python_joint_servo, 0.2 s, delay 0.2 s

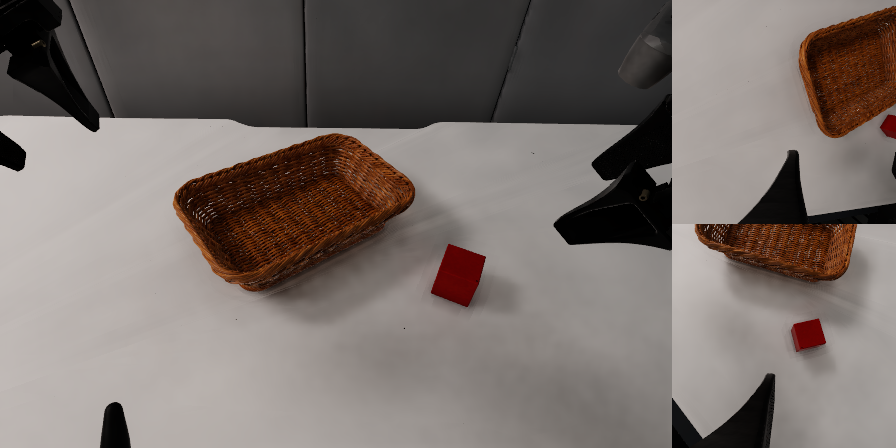R joints 4 71 -43 26 46 -60, 266 -198 204, 38 38 -84, 75 -66 5, 93. L joints 2 77 -60 -22 60 -7, 299 231 224, 26 -34 -91, 25 -88 40, 61. Camera 21 24 398, 72 -5 -69, -2 -100 5
right.servo_j([0.069, 1.232, -0.757, 0.445, 0.794, -1.047])
right.gripper.move(0.093)
left.servo_j([0.038, 1.346, -1.054, -0.386, 1.043, -0.119])
left.gripper.move(0.061)

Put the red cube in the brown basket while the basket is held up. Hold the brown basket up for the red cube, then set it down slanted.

right.servo_j([0.095, 1.516, -0.829, 0.501, 0.701, -1.257])
right.gripper.move(0.092)
left.servo_j([0.057, 1.659, -1.197, -0.515, 1.057, -0.127])
left.gripper.move(0.060)
